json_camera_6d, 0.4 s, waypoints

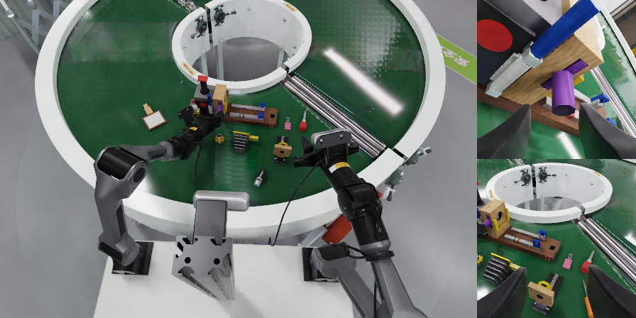R 197 -52 744, -20 -61 77, 97 -24 7, 49. L -78 -153 1028, 46 -55 69, 71 -24 -66, 40. Camera 921, 1 -47 -88
{"right": {"position": [0.197, -0.052, 0.744], "rotation": [-0.140, -0.757, -0.638, 0.970, -0.235, 0.067], "gripper": 0.049}, "left": {"position": [-0.078, -0.153, 1.028], "rotation": [-0.533, -0.800, -0.277, 0.707, -0.241, -0.664], "gripper": 0.040}}

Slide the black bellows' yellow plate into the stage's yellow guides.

{"right": {"position": [0.176, -0.067, 0.773], "rotation": [-0.345, -0.762, -0.547, 0.906, -0.422, 0.016], "gripper": 0.049}, "left": {"position": [-0.110, -0.139, 0.965], "rotation": [-0.482, -0.811, -0.331, 0.753, -0.190, -0.630], "gripper": 0.041}}
